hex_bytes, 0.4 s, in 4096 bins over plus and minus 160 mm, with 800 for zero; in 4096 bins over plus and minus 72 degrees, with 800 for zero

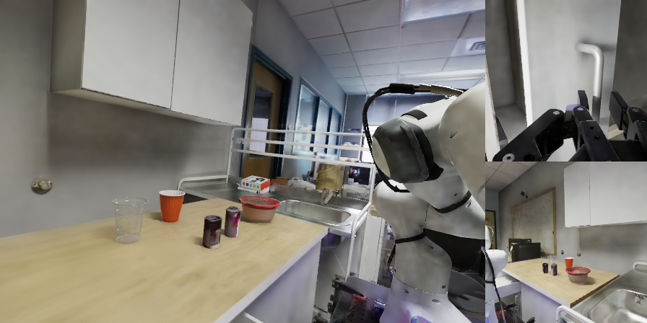R 119 405 102, -68 55 49, 44 84 -33, 30. Camera 464, 1 6 100, 100 -9 0

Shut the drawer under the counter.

8017FD7F8800800800A97
